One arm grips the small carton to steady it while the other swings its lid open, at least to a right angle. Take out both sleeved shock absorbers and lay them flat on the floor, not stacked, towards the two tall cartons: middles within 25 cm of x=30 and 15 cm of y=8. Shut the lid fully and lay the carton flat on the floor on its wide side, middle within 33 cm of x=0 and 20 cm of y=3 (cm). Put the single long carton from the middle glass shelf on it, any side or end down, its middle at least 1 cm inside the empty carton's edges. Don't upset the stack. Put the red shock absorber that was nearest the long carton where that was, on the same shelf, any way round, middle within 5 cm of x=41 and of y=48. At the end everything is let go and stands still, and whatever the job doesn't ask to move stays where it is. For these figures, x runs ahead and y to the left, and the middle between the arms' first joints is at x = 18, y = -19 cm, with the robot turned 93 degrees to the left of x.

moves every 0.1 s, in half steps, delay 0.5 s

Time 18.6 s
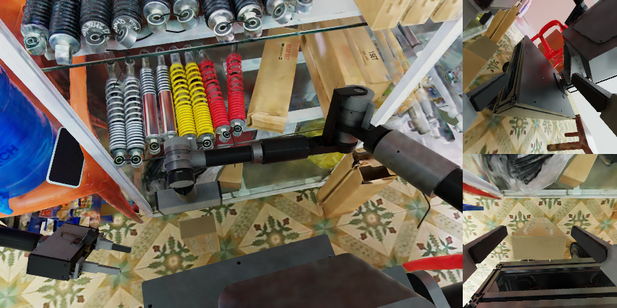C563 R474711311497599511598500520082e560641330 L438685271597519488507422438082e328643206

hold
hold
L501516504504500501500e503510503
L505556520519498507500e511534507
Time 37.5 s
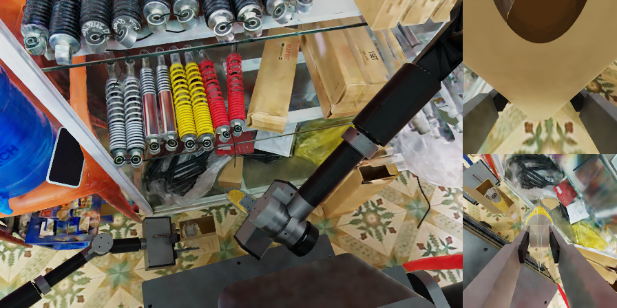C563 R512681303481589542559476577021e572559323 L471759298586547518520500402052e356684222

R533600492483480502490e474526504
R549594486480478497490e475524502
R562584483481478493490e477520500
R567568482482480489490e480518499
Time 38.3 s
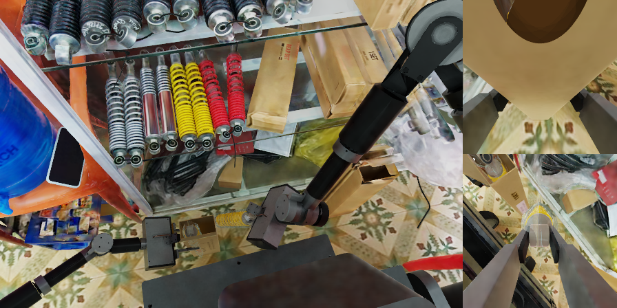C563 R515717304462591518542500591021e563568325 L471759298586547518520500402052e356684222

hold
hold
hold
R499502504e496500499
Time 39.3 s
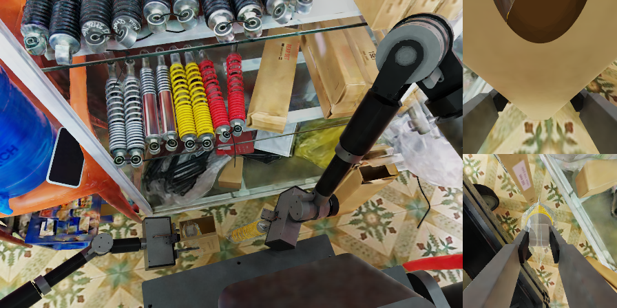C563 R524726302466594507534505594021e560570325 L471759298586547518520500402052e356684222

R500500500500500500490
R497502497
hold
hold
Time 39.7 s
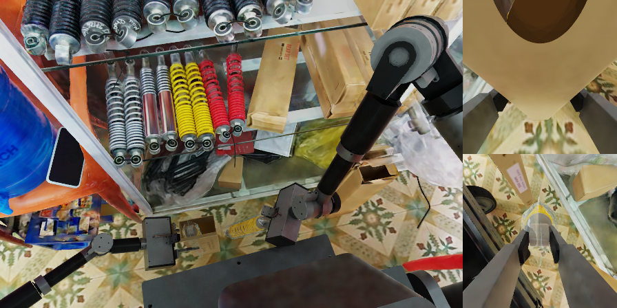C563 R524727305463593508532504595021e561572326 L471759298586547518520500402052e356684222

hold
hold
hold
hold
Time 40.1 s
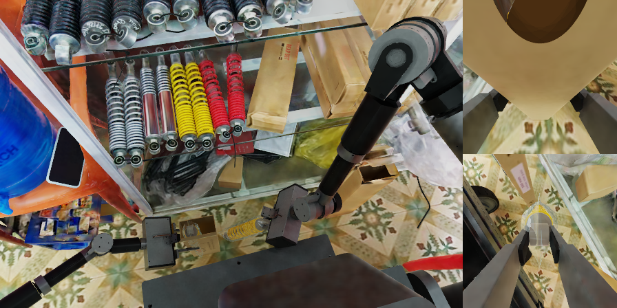C563 R524727304462592506531506595021e561573326 L471759298586547518520500402052e356684222

hold
hold
R499496518e513494505
R495486550e540480515
R494482561e545478516
R495488536e525488509
R501496511
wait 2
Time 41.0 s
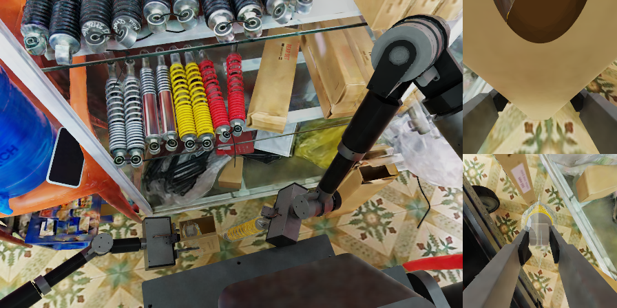C563 R523727306462592505530507595021e562572327 L471759298586547518520500402052e356684222

hold
hold
R499504502e499504502
R501510511503498503490e502512509
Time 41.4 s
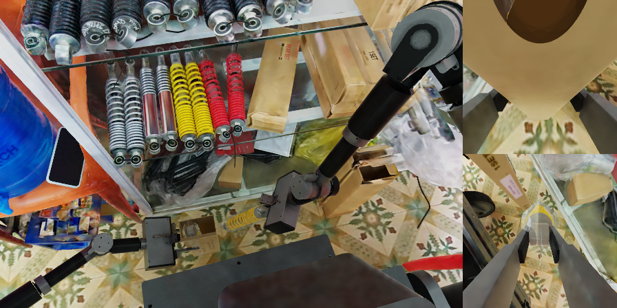C563 R523725312462592506531506595021e567570329 L471759298586547518520500402052e356684222

R505518522507494504490e504524516
R507526527509492506490e507532520
R507530527508490508490e508542525
R507532522508488510490e509546527
R503532513507488514490e509552527
R501530504505488514490e510552525
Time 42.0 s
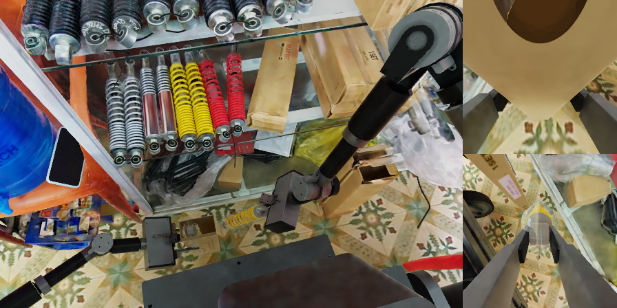C563 R523726314460592507529505596021e568572330 L471759298586547518520500402052e356684222

R502528494501488513490e511546521
R501522490499490512490e508542517
R501516488499492510490e507532512
R500510492498496506490e504520507
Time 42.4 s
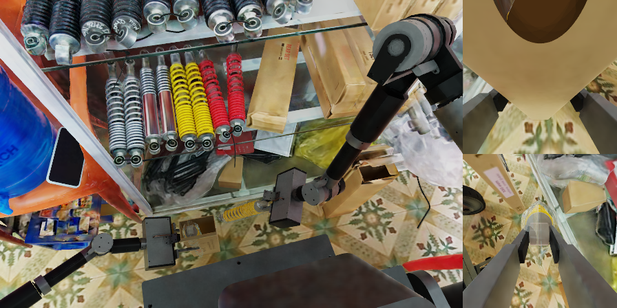C563 R524732320453588510520500598021e569580335 L471759298586547518520500402052e356684222

R501504496e501508502
hold
hold
hold
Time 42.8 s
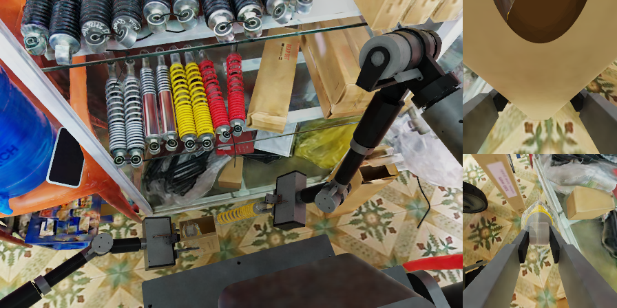C563 R523737319444582507512500599021e571589339 L471759298586547518520500402052e356684222

hold
hold
R532524502502496486490e487500495
R606566507499490458490e463498482
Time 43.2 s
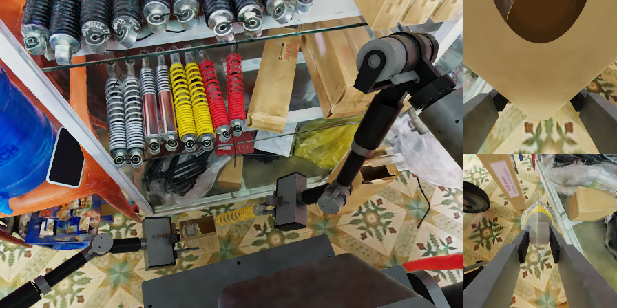C563 R523738318442582505511501599021e571591340 L471759298586547518520500402052e356684222

R659580510495486441490e447498474
R633554514498488452490e455498476
R558520507499494479490e478500488
R512504501
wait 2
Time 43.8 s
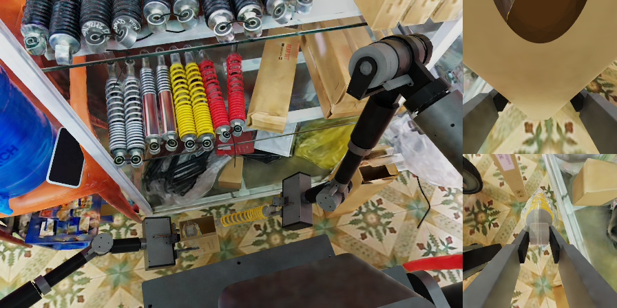C563 R536746319458591502506500600021e568590338 L471759298586547518520500402052e356684222

hold
R526536511502498492490e495532505
R579612531503494474490e481598509
R610662531499490463490e472644505
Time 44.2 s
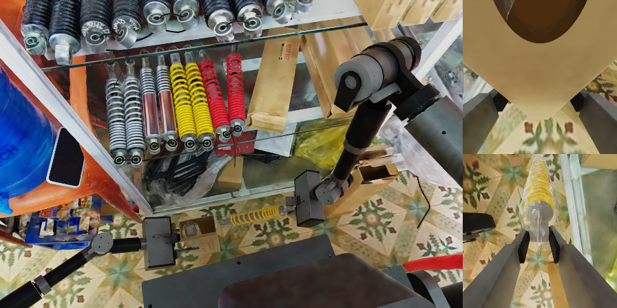C563 R548750321472596501503500600021e563590335 L471759298586547518520500402052e356684222

R585630514497490472490e478622498
R535558499499494489490e490558497
R507512498
hold
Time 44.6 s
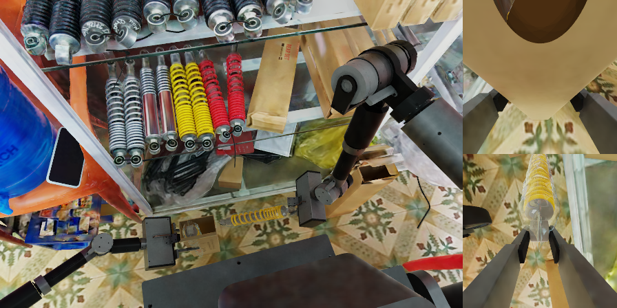C563 R553757323478598501500499600021e562595336 L471759298586547518520500402052e356684222

hold
hold
R503514505e504512501
R506546516501496496490e502542501
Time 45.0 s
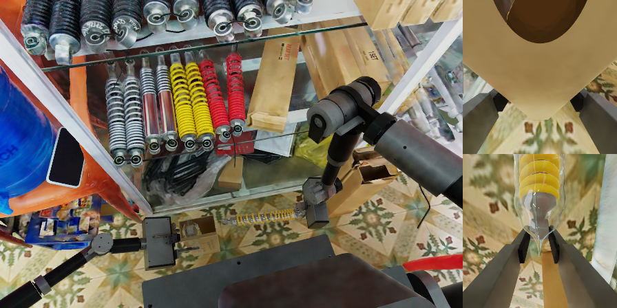C563 R567777326493600500496500600021e559614336 L471759298586547518520500402052e356684222

R505580522502496494490e501574496
R499596518499496496490e503590490
R494588509499496498490e503584488
R494558500499496498490e503556490
R497524497e501524496
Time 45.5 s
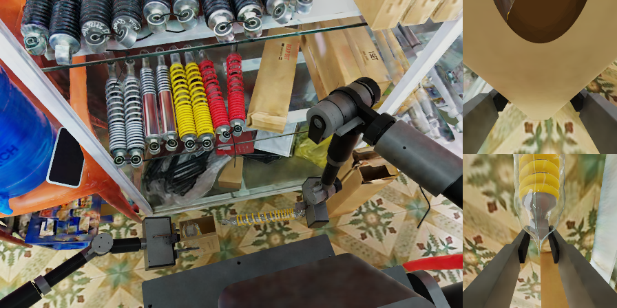C563 R567779327494600500494500600021e559617336 L471759298586547518520500402052e356684222

R498506499
hold
hold
hold
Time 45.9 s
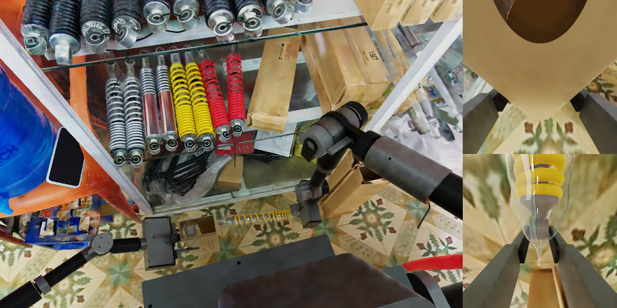C563 R566797330496600500490500600021e559631334 L471759298586547518520500402052e356684222

R502500501500502500514
R502500501500502500510
hold
hold
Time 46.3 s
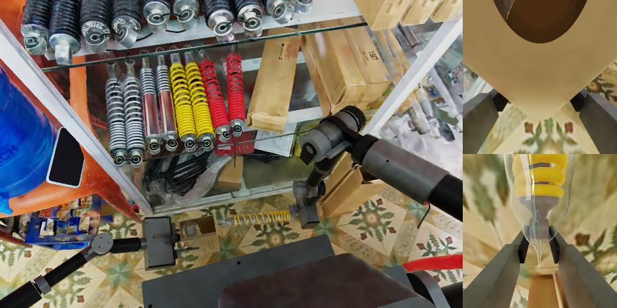C563 R566798330497600499490500599021e559634334 L471759298586547518520500402052e356684222

hold
hold
hold
hold
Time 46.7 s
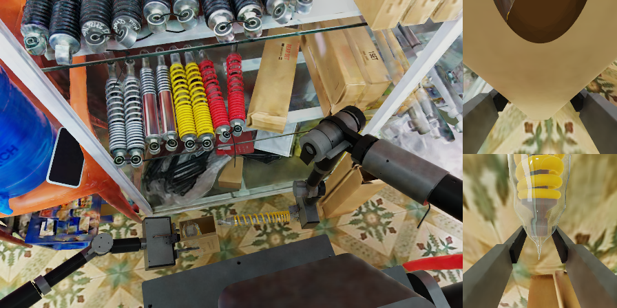C563 R566798330497600499490500599031e559634334 L471759298586547518520500402052e356684222

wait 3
R499478502e506478510
R499434502e509434519
R499422502e509424519
R499458504e506458510
R497490505
hold
hold
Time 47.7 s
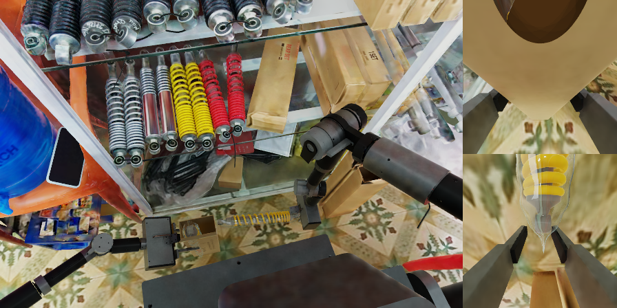C563 R567795329497600499489501599031e560631335 L471759298586547518520500402052e356684222

hold
R492496498501502502500e509496504
R465486499507508506500e509486506
R431468496510518509500e505472503
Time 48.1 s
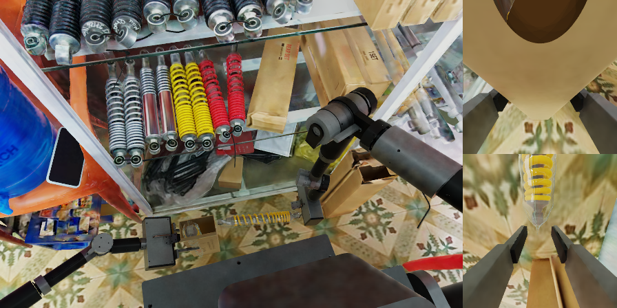C563 R566787331497600499490500600031e561622337 L471759298586547518520500402052e356684222

R400446496513524514500e501456502
R377426495516530517500e500444500
R362404489516532519500e501436498
R354382482515532521500e501430496
R357364477517532521500e500426492
R365350469515530521500e497426487
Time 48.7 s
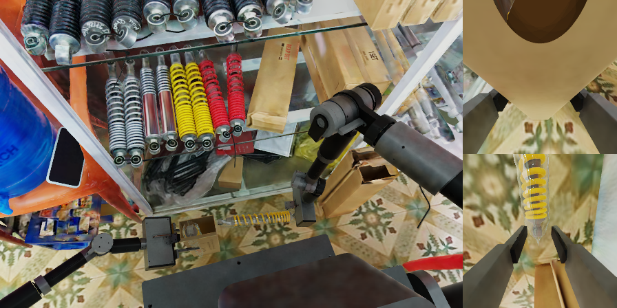C563 R556783330492600506500494600031e562618338 L471759298586547518520500402052e356684222

R381344465513526520500e498426483
R400346463514522518500e498432483
R419358462512516516500e499440481
R439380465509512513500e498450483
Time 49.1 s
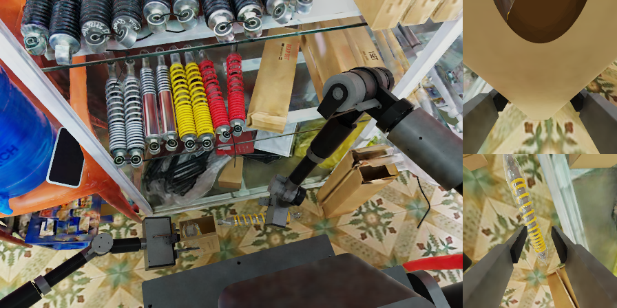C563 R528761328483596521524483595031e562605337 L471759298586547518520500402052e356684222

R459408475508508510500e498462485
R477446484504504507500e498478491
R491480494e499492496
R498496499
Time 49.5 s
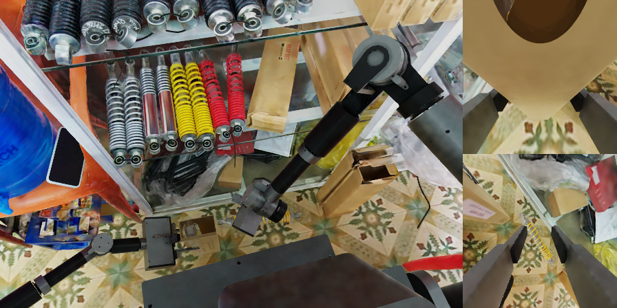C563 R506729321476590536544478587031e561591334 L471759298586547518520500402052e356684222

hold
hold
hold
R483498494499504502500e496514501
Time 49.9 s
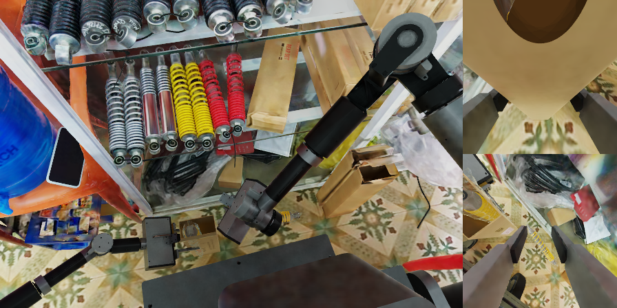C563 R498713316472587541550477583031e561584331 L471759298586547518520500402052e356684222

R440496478494516509500e487550509
R393494460483530516500e482598514
R372492450471546517500e480636513
R385496449460560510500e479662503
R415506453453568498500e479670486
R454520453447566488500e481664470
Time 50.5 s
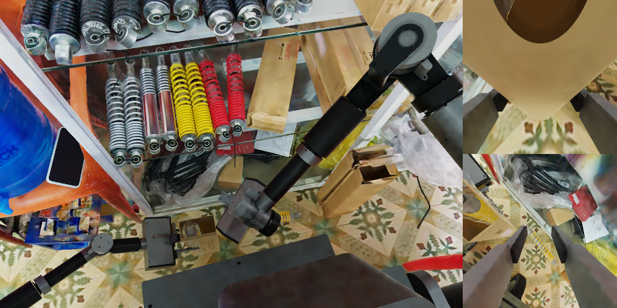C563 R495712316473587542554478581031e561588332 L471759298586547518520500402052e356684222

R486530451447558482500e489642464
R505532456453544482500e493608463
R509522467468526488500e496566474
R504510485487510495500e499526489
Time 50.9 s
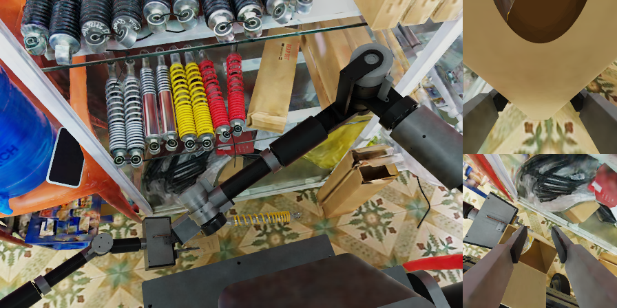C563 R472711308480593532582498557031e557614333 L471759298586547518520500402052e356684222

R499502496
hold
hold
hold
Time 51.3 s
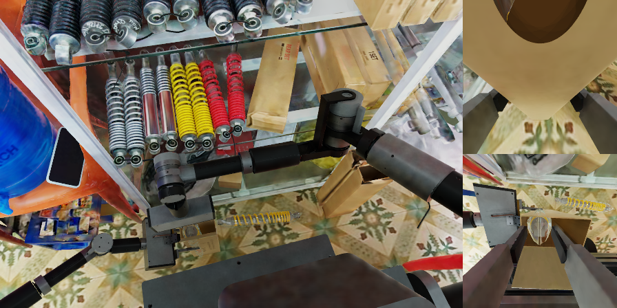C563 R469716299498600503597501523031e555640327 L471759298586547518520500402052e356684222

R499502502
R498504506
R499510504
R500516500
R502516501
R502514501
R500512500
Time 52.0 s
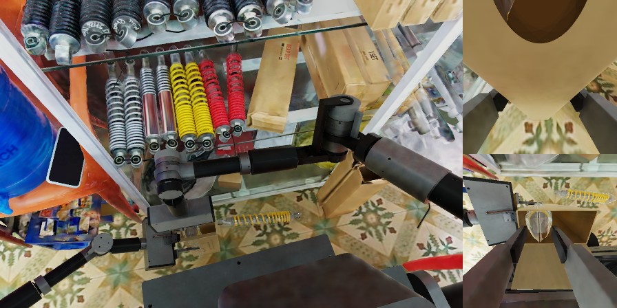C563 R470717298500600499598500520031e555643326 L471759298586547518520500402052e356684222

R501512498e500520492
R501510498e502522492
R499510498
R500508500
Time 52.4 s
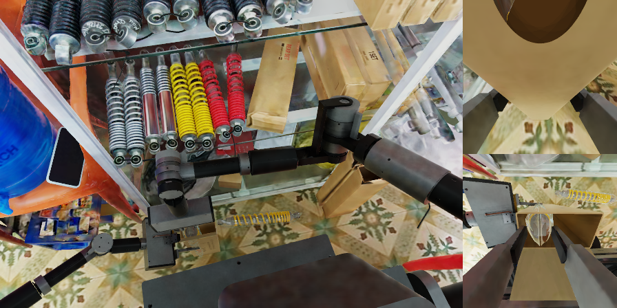C563 R469719299500600499598500520031e555644325 L471759298586547518520500402052e356684222

R500508500
R500508500
R500506500
R501504498
